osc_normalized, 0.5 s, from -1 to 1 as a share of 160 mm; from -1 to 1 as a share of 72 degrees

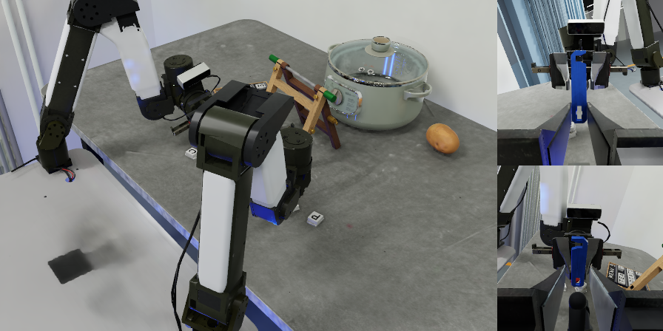R 252 -25 155, 7 100 0, 97 -7 21, 25. L 260 11 137, -8 -100 4, -98 7 -21, 15. Camera -263 -715 736, 49 62 -61, 78 -62 0

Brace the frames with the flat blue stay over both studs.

[0.007, 0.047, 0.000, 0.000, 0.000, 0.000, 0.43, 0.000, 0.000, 0.000, 0.000, 0.000, 0.000, 1.00]
